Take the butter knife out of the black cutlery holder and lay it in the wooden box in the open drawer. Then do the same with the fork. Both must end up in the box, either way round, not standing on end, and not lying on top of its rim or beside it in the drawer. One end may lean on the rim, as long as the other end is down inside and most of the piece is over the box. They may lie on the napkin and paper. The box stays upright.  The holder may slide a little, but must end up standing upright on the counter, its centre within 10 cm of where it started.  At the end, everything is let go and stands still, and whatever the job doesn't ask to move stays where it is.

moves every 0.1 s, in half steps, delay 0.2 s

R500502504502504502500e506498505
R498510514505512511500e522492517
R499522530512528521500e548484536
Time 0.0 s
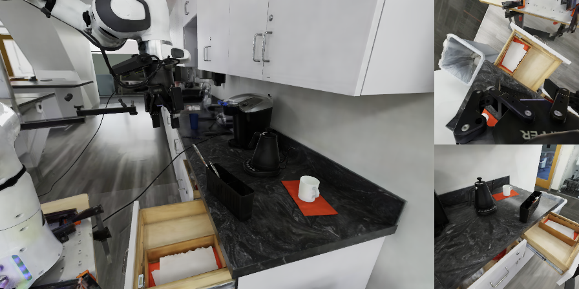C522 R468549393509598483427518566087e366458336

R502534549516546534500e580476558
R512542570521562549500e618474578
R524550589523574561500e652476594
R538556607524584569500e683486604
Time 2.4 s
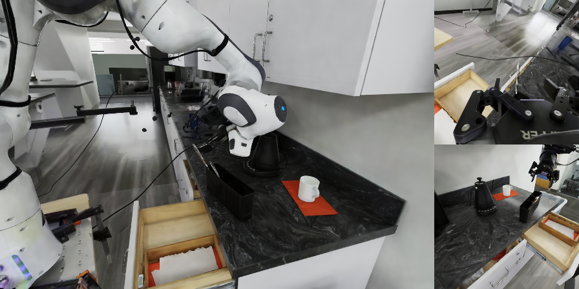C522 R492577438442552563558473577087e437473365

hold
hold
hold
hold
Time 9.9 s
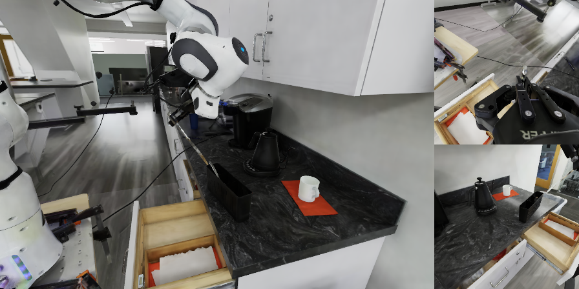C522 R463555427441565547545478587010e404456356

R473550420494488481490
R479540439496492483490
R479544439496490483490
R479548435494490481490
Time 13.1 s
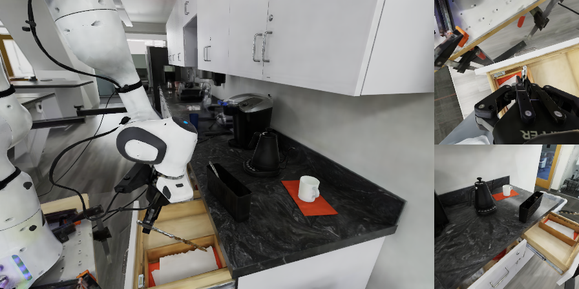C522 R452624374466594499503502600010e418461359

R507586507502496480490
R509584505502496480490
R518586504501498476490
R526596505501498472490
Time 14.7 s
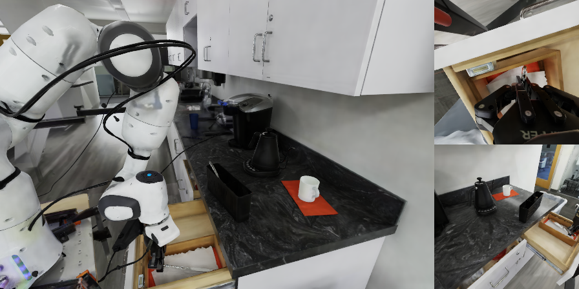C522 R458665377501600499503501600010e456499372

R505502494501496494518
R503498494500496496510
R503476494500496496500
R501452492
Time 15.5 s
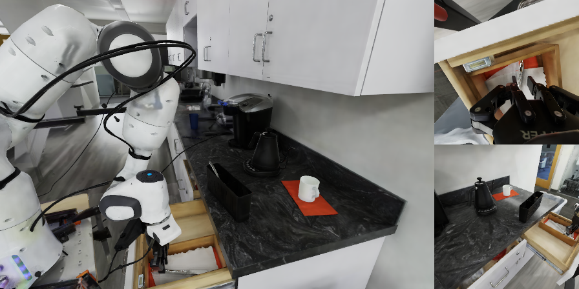C522 R461660378503600500503500600028e453494371

R495344493498494500529
R494340495496494500520
R498330498496496500511
R501334508
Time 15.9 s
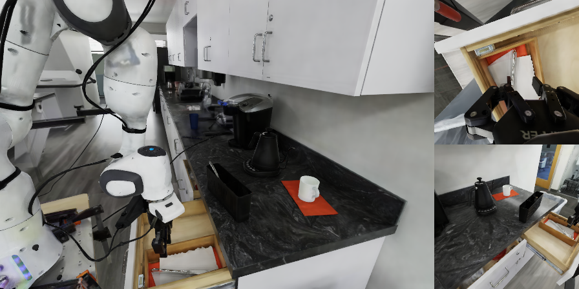C522 R463641379502600500503500600057e436475369

R496342520e315396390
R484384520e370428388
R475420507e413452399
R476450495
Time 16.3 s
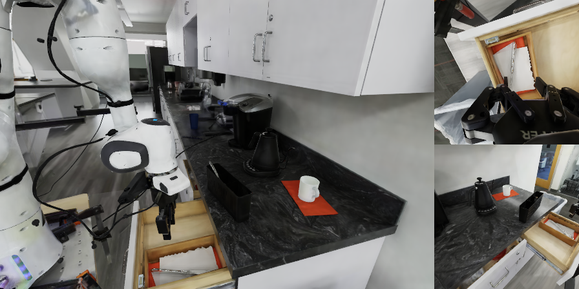C522 R467623381504600497500503600059e416462367

R479474494
R480488496
R484494498
R486496498
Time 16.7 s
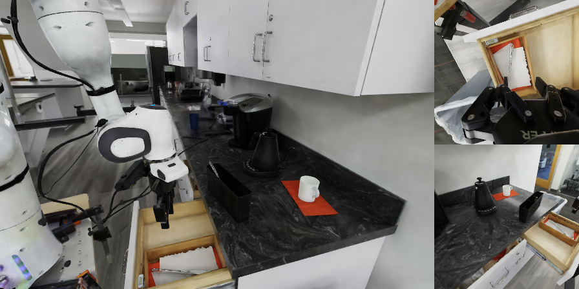C522 R466617381504600499502501600059e409458358

R488494499
R492494499
R496494502
R498496502
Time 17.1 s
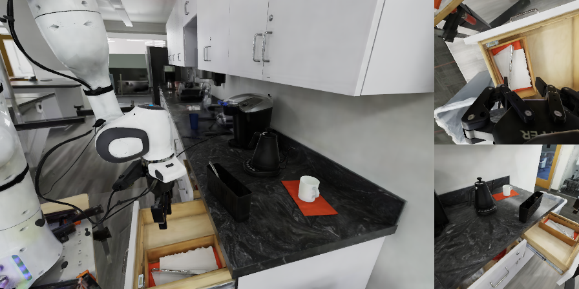C522 R465617380503600499502501600059e408457357

hold
hold
hold
hold
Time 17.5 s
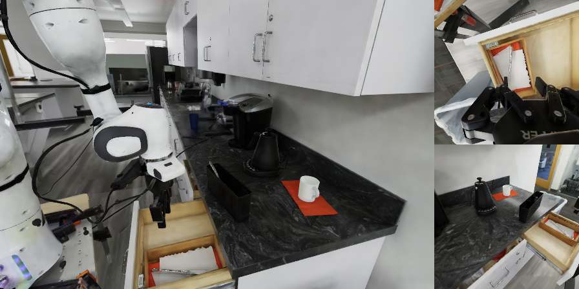C522 R464616380503600499502501600059e407457356

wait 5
R506502499e505502507
R519502496498506504500e511504509
R537500494495512506500e518506516
R561498493493522511500e529510526
R583496495492530515500e542516535
R599496501494538519500e557524545
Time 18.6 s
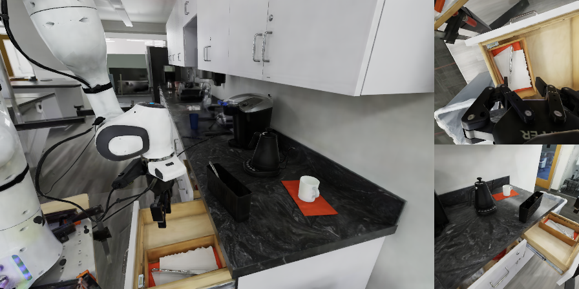C522 R466616380501600498505502600059e408457357

R605496514495542524500e571530550
R605498532499544530500e582538554
R602496554504546535500e592544555
R600492578512546540500e601552550
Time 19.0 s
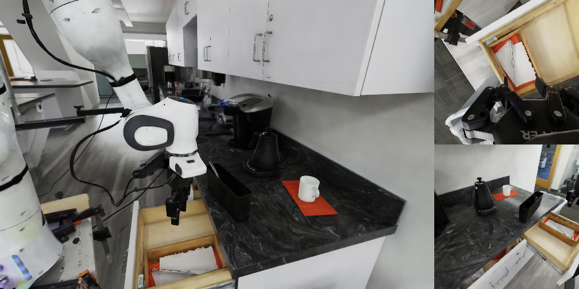C522 R478612379490599497524506597059e412459360

R595486600519544542500e606558544
R591476619527540545500e609564537
R587466635533538546500e609568529
R584454645539532545500e609572519
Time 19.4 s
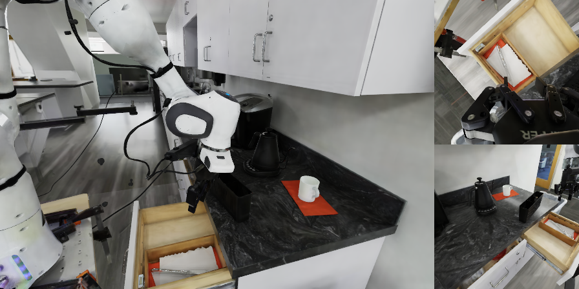C522 R490606390471595508544506590059e422464364

R580444646543528543500e604572510
R576434642546522541500e598572503
R571428631548518540500e593572499
R565426618546514536500e583568493
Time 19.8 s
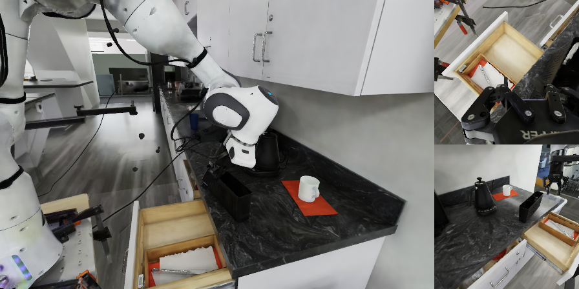C522 R499596408455584530556501583059e433470365

R559434599541510529500e573562492
R549446580536508522500e561554491
R539464561526506515500e547544493
R527482545519504510500e537534496
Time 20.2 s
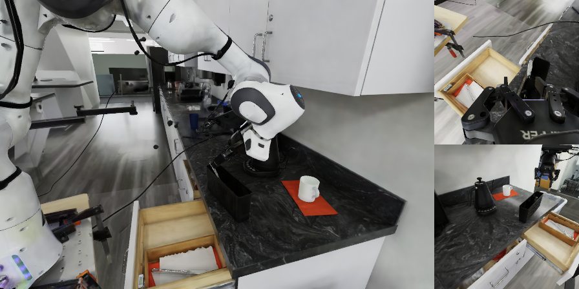C522 R505584420445570546560494580059e441476365

R520496535513504508500
R515500530511504505500
R513502528509504505500
R513502526509504505500
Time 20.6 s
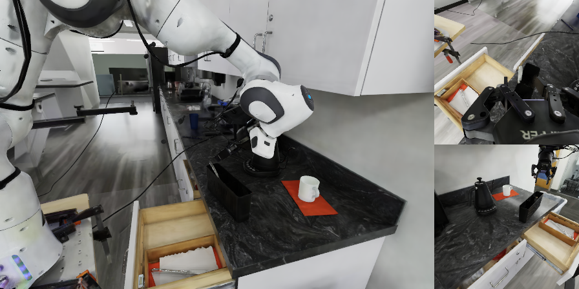C522 R507582423444567549560493580059e444479364

R513502526509506505500
R512504519507504505500
R509504511506504503500
R505502507
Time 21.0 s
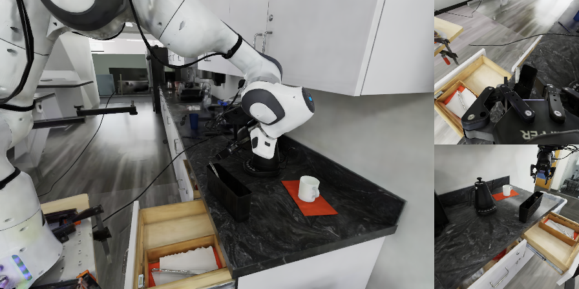C522 R508582425443564552561491578059e445480364

hold
hold
R498496500
R496498500
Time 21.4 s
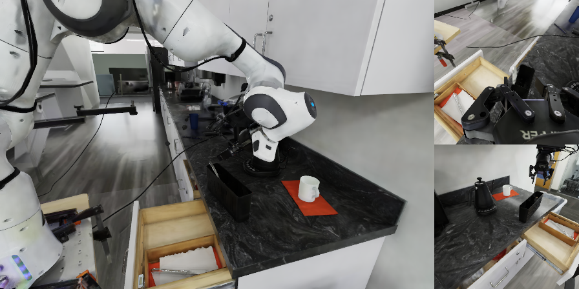C522 R509583426443563553562490578059e446481364

R496498498
R496498498
R496498498
R496498498
R496498498
R496498498
R489518505498498500484
R483538510498498500484
R471562523498500500486
